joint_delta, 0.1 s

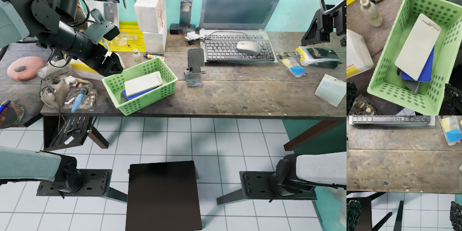R joints -13 77 98 -84 -7 -12, 276 -351 297, 46 2 -89, 0 -100 -2, 94. L joints -11 79 70 -53 13 24, 320 210 185, 41 -31 -86, -63 -78 -2, 94. Camera -84 4 548, 51 1 -86, 1 -100 0

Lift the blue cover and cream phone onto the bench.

L455584571460505548500
